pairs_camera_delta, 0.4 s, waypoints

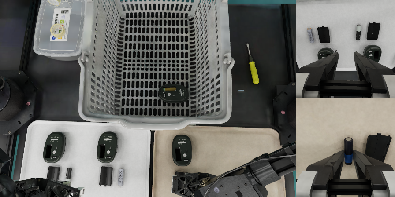R 139 244 738, 3 23 97, -100 -8 5, 13. L -207 217 598, 3 25 97, -99 -8 5, 25. Camera 797, -3 -24 -97

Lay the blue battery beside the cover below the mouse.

R: position x=+0 y=-3 z=+0 rotation rx=+0.1 ry=+0.0 rz=+0.2 grip=-13 | L: position x=+0 y=+0 z=+0 grip=+1
